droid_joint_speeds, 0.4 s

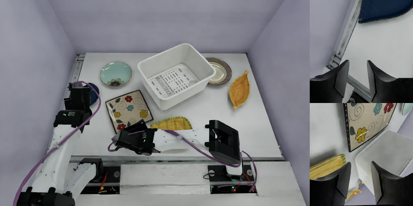R joints 79 115 85 -33 40 -46, 206 102 96, 69 22 -69, 61 34 71, 37. L joints -2 54 48 -46 -35 -5, 230 397 167, 52 55 -65, 39 -83 -39, 34. Camera -115 46 863, 50 -1 -87, -1 -100 0

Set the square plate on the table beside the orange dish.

[0.00, 0.03, -0.03, -0.09, 0.04, 0.07, 0.61, 0.00, 0.00, 0.00, 0.00, 0.00, 0.00, 0.64]
